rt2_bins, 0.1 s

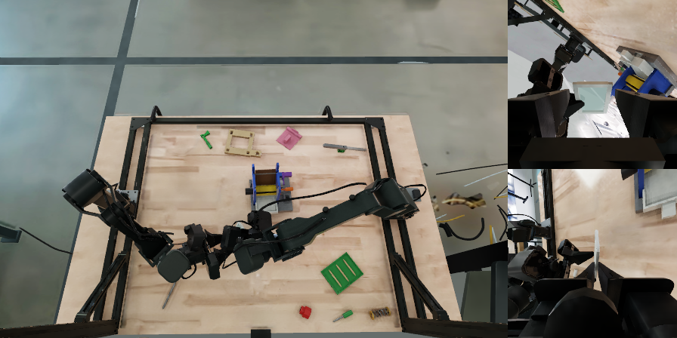R -120 62 138, 27 55 -79, -2 -81 -58, 4. L -125 93 114, 34 -92 -21, 71 40 -58, 51. Camera -302 28 1027, 42 -1 -91, 0 -100 1

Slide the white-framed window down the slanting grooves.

0 128 128 128 128 128 128 255 128 128 128 128 128 128 72
